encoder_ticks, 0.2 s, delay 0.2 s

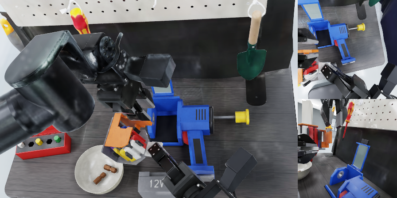R joints -22 -44 77 -96 -122 -20 16, 430 -48 165, 72 67 -17, 1 -27 -96, 7. L joints -52 12 -66 -83 -25 49 -80, 491 -26 235, 1 -27 -96, -99 14 -5, 22. Camera 154 -200 856, 49 23 -84, 12 -97 -19
1802,1545,2921,958,660,1824,2236,7,1456,2185,1303,1105,1767,2606,1137,22

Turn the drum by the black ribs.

1802,1545,2921,958,660,1824,2236,0,1445,2192,1293,1096,1776,2612,1140,22
